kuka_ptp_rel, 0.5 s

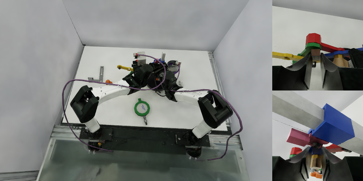R joints 37 96 47 47 19 59, 414 -31 213, 95 30 -3, 13 -52 -85, 20. L joints -50 95 68 3 -54 -24, 391 56 227, 96 13 -23, 15 -99 7, 15. Camera -159 42 930, 47 3 -88, 6 -100 0

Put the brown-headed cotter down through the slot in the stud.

R: GRIP(0.0)
L: PTP_REL {A1 -0.03, A2 0.10, A3 -0.04, A4 0.32, A5 -0.52, A6 0.20}
L: GRIP(0.0)
